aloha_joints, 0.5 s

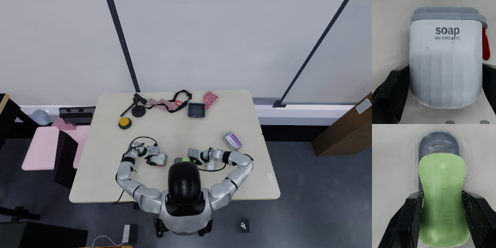R joints -79 -64 93 -13 65 19 21, 255 -40 42, 8 66 -75, 99 -15 -2, 39. L joints -57 56 -58 36 -24 -14 -77, 286 153 23, -12 -59 -80, -99 17 3, 67. Camera -159 8 1133, 52 -3 -85, -6 -100 0
[-0.989, 0.986, -1.005, 0.625, -0.411, -0.240, -1.350, 0.82, -1.383, -1.111, 1.629, -0.234, 1.134, 0.330, 0.364, 0.48]

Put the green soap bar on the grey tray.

[-0.989, 0.986, -1.005, 0.625, -0.411, -0.240, -1.349, 0.32, -1.392, -1.053, 1.613, -0.221, 1.161, 0.347, 0.332, 0.00]
